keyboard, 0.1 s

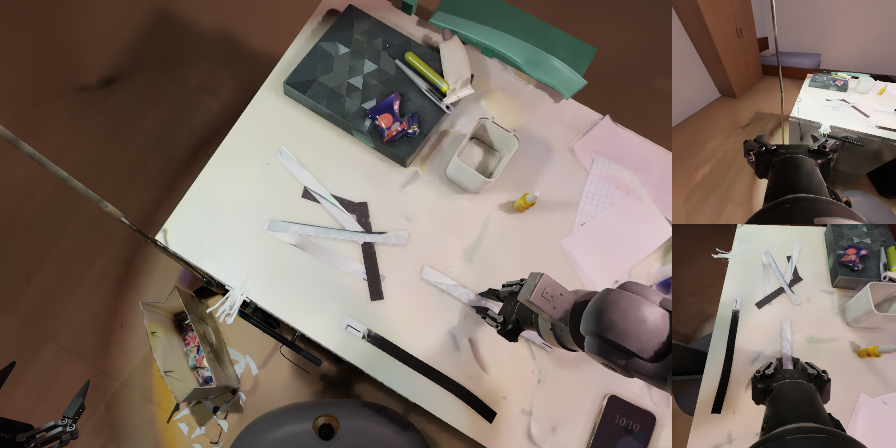R 233 878 80, -31 93 20, 53 -1 85, 21. L -372 734 -23, 17 60 78, 97 1 -22, 102. Camera 890, 0 97 23, 100 0 0

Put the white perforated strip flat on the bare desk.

R> z10
